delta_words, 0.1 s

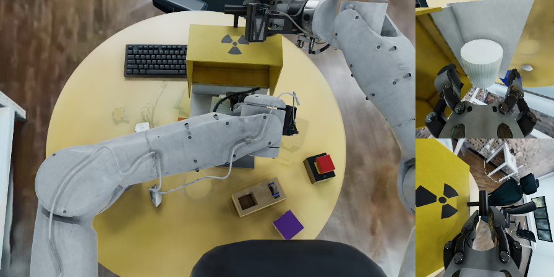R 91 589 510, -75 45 49, 4 -70 71, 20. L 64 748 315, -11 89 44, -13 42 -90, 103. Camera 1030, 0 94 33, 100 0 0

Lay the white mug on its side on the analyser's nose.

R right 0 close 20 L right 6 up 28 near 19 tipaway 1 ccw 2 tipright 6 open 1
